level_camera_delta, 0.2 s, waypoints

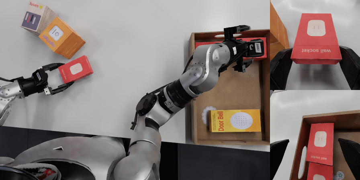R 218 638 161, 72 63 30, 14 30 -94, 75. L -308 698 101, 80 48 37, 43 0 -90, 59. Camera 740, -13 99 7, 99 13 0

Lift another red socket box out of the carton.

R509511500499515505501 L500500500500500500482
